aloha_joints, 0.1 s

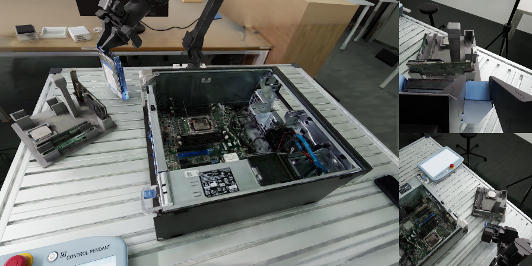R joints -40 65 38 -7 -20 -13, 302 -174 179, 82 -23 -53, -27 -96 -1, 22. Camera 710 349 483, -63 -24 -74, -47 87 13
[-0.693, 1.129, 0.658, -0.122, -0.354, -0.223, 0.25]

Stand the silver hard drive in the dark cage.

[-0.683, 1.094, 0.795, -0.259, -0.355, -0.216, 0.11]
